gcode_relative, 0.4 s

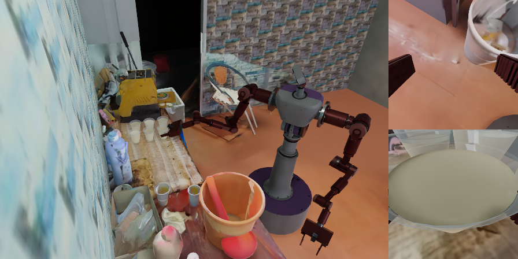R 494 -858 56, 48 -77 -41, -85 -52 -1, 92. L 521 394 -264, 58 -1 -81, -1 -100 1, 92. Base. Head -55 40. Camera 1663 389 1240, -65 -51 -56, -62 78 0

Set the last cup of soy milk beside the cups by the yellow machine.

T1 G91 G1 X-33.9 Y50.6 Z43.6 A0.1 B-0.4 C-0.2 S91.2
